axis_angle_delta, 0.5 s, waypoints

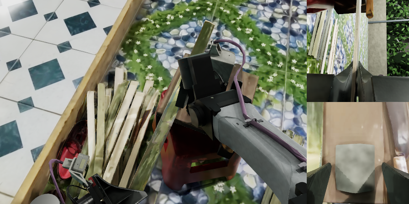R 446 -165 14, 64 -36 -68, -48 -88 1, 83. L 240 29 -3, 48 -87 -10, -10 -17 98, 5. Camera 106 16 602, 52 -7 -85, -13 -99 0

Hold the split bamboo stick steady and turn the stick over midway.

right position: -0.2 0.2 -0.8; rotation: 0.44 0.79 0.43 1.7; gripper: 8.2
left position: 0.3 0.2 -0.1; rotation: 0.22 -0.04 0.97 1.4; gripper: 0.0
